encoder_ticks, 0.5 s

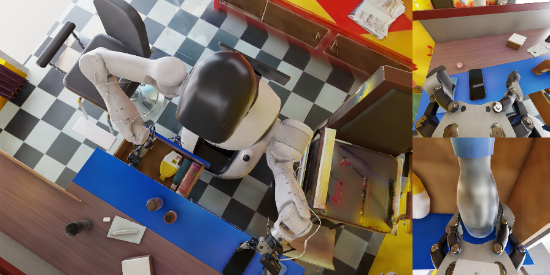R joints -162 15 125 -123 7 42 36, 249 -329 783, 10 -4 -99, 10 -99 5, 76. L joints 85 -85 -124 -128 51 -32 -63, 452 348 1082, 93 -25 -26, -25 -97 1, 120. Camera 284 68 2112, -17 -10 -98, -49 87 0
209,2217,3469,643,2128,2524,2457,76,3010,1077,643,590,2623,1685,1335,120

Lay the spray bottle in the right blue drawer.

233,2212,3442,703,2235,2457,2441,36,3010,1077,643,590,2623,1685,1335,120
